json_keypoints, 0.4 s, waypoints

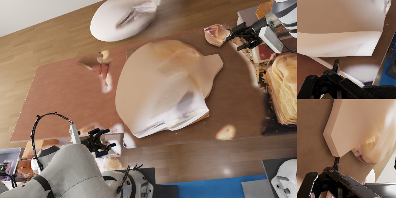R 602 -224 145, 15 76 -63, 14 61 78, 87. L 234 418 95, 39 -79 -48, -86 -50 12, 87. Camera -3 -2 856, 46 25 -85, -3 -95 -30
{"right": {"points": [583.4, -315.8, 220.0, 594.1, -256.9, 103.0, 609.0, -191.3, 186.6]}, "left": {"points": [187.2, 512.0, 152.5, 188.5, 390.6, 101.8, 280.4, 444.8, 88.6]}}

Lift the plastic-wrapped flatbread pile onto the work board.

{"right": {"points": [583.7, -317.7, 219.4, 594.4, -259.3, 101.9, 609.0, -193.1, 185.7]}, "left": {"points": [187.2, 512.1, 152.4, 188.4, 390.7, 101.8, 280.5, 445.1, 88.5]}}
